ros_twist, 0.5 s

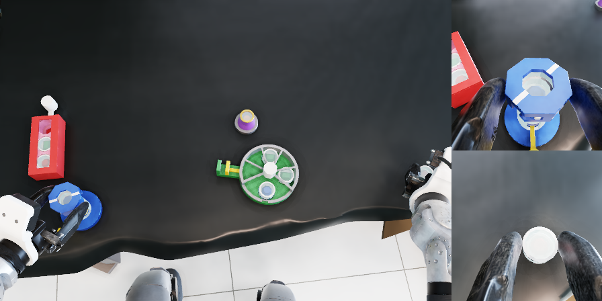R 331 -329 46, 71 -26 -65, -36 -93 -2, 27. L 219 259 84, 83 -31 -47, -34 -94 1, 47. Camera 91 -8 723, 35 3 -94, 9 -100 0

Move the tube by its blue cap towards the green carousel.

right_twist: {linear: {x: 0.013, y: 0.007, z: -0.030}, angular: {x: 0.00, y: 0.00, z: 0.00}}
right_gripper: {position: 0.000}
left_twist: {linear: {x: 0.044, y: -0.204, z: 0.001}, angular: {x: 0.00, y: 0.00, z: -0.54}}
left_gripper: {position: 0.002}
